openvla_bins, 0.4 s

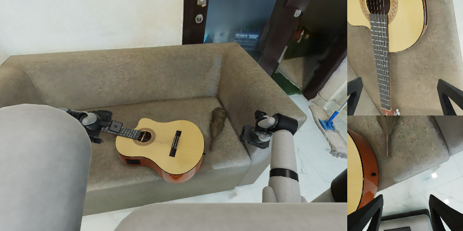R 322 109 758, -7 32 95, 94 33 -4, 55. L -294 68 738, 8 42 90, -22 89 -40, 89. Base. Camera 880, 0 -70 -71

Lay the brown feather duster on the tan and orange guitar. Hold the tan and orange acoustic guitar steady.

128 128 128 128 128 128 159 128 128 128 128 128 128 252 141 137 128
